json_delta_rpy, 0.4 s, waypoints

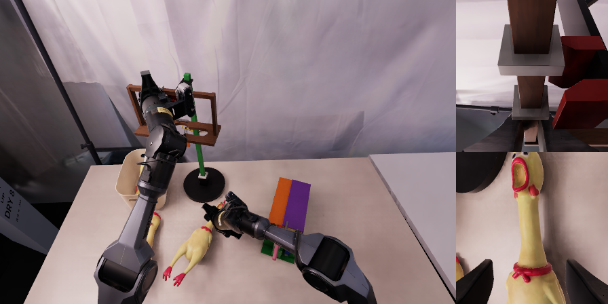R 363 95 99, 41 32 -86, -48 -72 -50, 59. L 494 243 565, 94 35 -1, -1 0 -100, 12. Camera -63 51 894, 70 -1 -71, -3 -100 -2

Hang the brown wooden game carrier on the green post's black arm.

{"right": {"position": {"x": 1.3, "y": -1.6, "z": 0.9}, "rotation": {"roll": 0.1, "pitch": -0.1, "yaw": -0.3}, "grip": 0.61}, "left": {"position": {"x": -2.8, "y": -2.1, "z": -11.3}, "rotation": {"roll": -0.1, "pitch": -0.3, "yaw": 0.1}, "grip": 0.00}}
